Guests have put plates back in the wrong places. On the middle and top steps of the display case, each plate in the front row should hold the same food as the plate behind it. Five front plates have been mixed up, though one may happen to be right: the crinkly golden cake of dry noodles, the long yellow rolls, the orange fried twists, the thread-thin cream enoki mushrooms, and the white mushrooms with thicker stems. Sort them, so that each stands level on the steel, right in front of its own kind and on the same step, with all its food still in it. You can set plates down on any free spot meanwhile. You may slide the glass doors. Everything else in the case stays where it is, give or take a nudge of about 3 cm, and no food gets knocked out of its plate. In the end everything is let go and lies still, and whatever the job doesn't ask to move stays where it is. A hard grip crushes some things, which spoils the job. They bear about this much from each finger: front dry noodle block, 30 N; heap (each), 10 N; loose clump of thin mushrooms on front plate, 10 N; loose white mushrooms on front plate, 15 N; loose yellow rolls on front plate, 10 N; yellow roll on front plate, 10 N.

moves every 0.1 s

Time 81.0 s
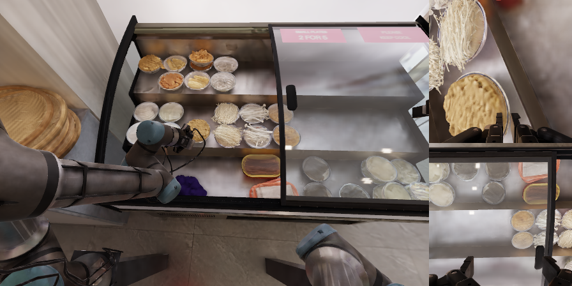C560 R613577310500589546400498504088 L464681357523587543459549423014

L497502500
L498502500
L499502500
hold
hold
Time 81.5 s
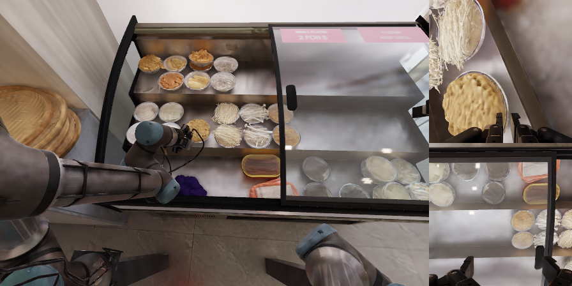C560 R613577310500589546400498504088 L464681357523587543459549423014

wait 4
L501505502
L502510505
L502516507
L502519509
L502518509
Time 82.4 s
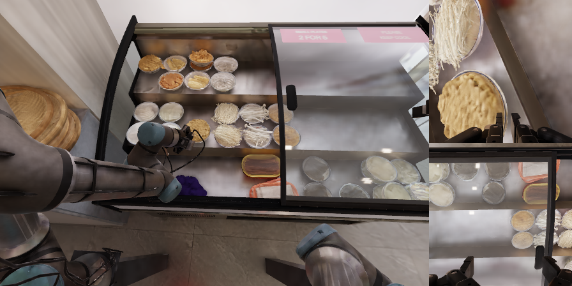C560 R613577310500589546400498504088 L464684358523587543459549423014

L503518509
L504519510
L504517509
L503515508
L502510506500500500486
